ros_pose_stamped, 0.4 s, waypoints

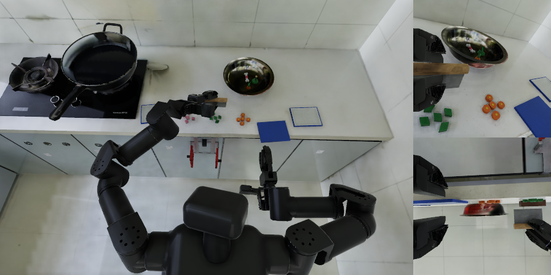R 426 -223 17, 100 5 0, 0 -3 100, 34. L 643 4 97, 58 -62 -53, -67 0 -74, 20. Camera -13 26 961, 47 1 -88, 3 -100 0
right_pose: {position: {x: 0.4260, y: -0.2228, z: 0.0165}, orientation: {x: 0.495, y: 0.506, z: 0.519, w: 0.479}}
right_gripper: {position: 0.0337}
left_pose: {position: {x: 0.6431, y: 0.0037, z: 0.0970}, orientation: {x: -0.516, y: 0.705, z: -0.483, w: 0.061}}
left_gripper: {position: 0.0199}

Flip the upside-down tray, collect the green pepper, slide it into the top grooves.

right_pose: {position: {x: 0.4258, y: -0.2230, z: 0.0159}, orientation: {x: 0.495, y: 0.506, z: 0.519, w: 0.479}}
right_gripper: {position: 0.0349}
left_pose: {position: {x: 0.6430, y: 0.0036, z: 0.0968}, orientation: {x: -0.516, y: 0.705, z: -0.483, w: 0.061}}
left_gripper: {position: 0.0063}
